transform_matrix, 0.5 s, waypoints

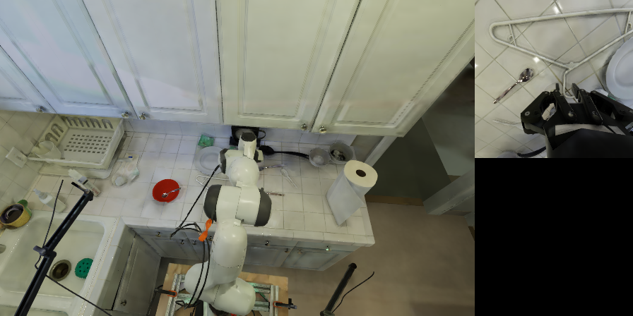R 620 -32 69, 0 3 -100, 58 81 3, 32. Camera -102 -74 1291, 56 6 -82, 11 -99 0
matrix: -0.812 0.583 0.004 0.620 0.583 0.812 0.030 -0.032 0.014 0.027 -1.000 0.069; gripper: 0.032

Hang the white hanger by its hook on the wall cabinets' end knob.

matrix: -0.806 0.592 0.000 0.633 0.592 0.806 -0.001 -0.031 0.000 -0.001 -1.000 0.014
